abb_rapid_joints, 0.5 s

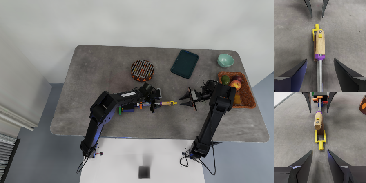R joints -20 129 83 -74 -56 -131, 333 -269 26, -9 86 -51, 99 11 1, 30. L joints -45 121 79 -10 27 34, 314 -112 43, 7 -70 -71, -100 -6 -4, 53. Camera -126 47 979, 49 -1 -87, 1 -100 2
T_ROB_R: MoveAbsJ [-19.7,129.3,82.6,-74.3,-55.9,-131.1], vmax, fine, tool0;
T_ROB_R: g_MoveTo 30.2;
T_ROB_L: MoveAbsJ [-44.6,120.8,78.5,-9.5,26.8,34.2], vmax, fine, tool0;
T_ROB_L: g_MoveTo 52.5;

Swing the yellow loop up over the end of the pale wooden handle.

T_ROB_R: g_MoveTo 30.6;
T_ROB_L: MoveAbsJ [-45.6,124.1,80.6,-7.5,26.5,33.1], vmax, fine, tool0;
T_ROB_L: g_MoveTo 53.5;
